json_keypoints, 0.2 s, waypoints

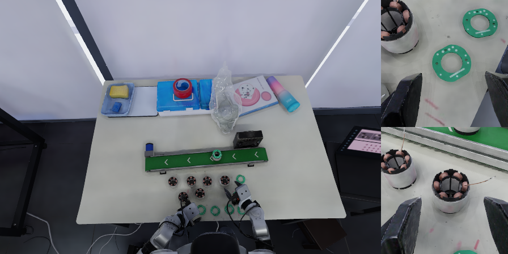R 282 -113 61, 77 47 -43, 52 -86 0, 53. L 178 45 35, 36 -62 -70, -85 -52 2, 53. Camera 51 51 1084, 46 1 -89, 0 -100 -2
{"right": {"points": [189.5, -169.2, 113.1, 263.3, -81.9, 61.4, 301.0, -144.6, 61.1]}, "left": {"points": [134.4, 118.5, 119.2, 146.6, 25.4, 36.0, 209.2, 63.7, 34.7]}}

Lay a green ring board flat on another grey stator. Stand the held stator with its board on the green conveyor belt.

{"right": {"points": [193.3, -166.7, 106.0, 264.7, -75.4, 54.3, 307.2, -145.9, 53.9]}, "left": {"points": [137.3, 113.6, 113.3, 148.6, 20.1, 30.1, 212.2, 58.8, 28.6]}}
